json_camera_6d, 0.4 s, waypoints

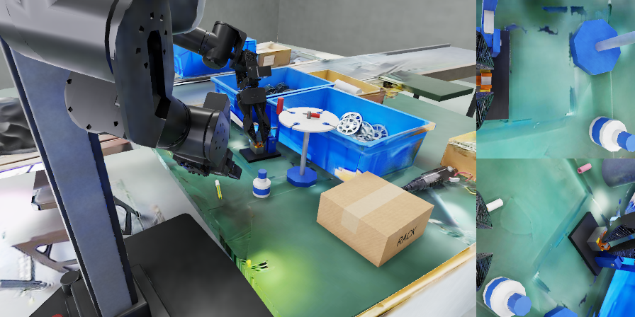R -24 41 828, 24 28 93, 94 18 -30, 24. L 68 -58 1025, 19 98 4, -93 19 -33, 22. Camera 523, 0 -86 -50
{"right": {"position": [-0.024, 0.041, 0.828], "rotation": [0.249, -0.944, 0.215, 0.937, 0.179, -0.299], "gripper": 0.024}, "left": {"position": [0.068, -0.058, 1.025], "rotation": [0.329, -0.021, -0.944, -0.925, 0.193, -0.327], "gripper": 0.022}}

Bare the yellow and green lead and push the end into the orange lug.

{"right": {"position": [-0.041, 0.053, 0.825], "rotation": [-0.013, -0.931, 0.366, 1.000, -0.010, 0.010], "gripper": 0.024}, "left": {"position": [0.057, -0.097, 1.015], "rotation": [0.318, -0.020, -0.948, -0.929, 0.193, -0.316], "gripper": 0.021}}
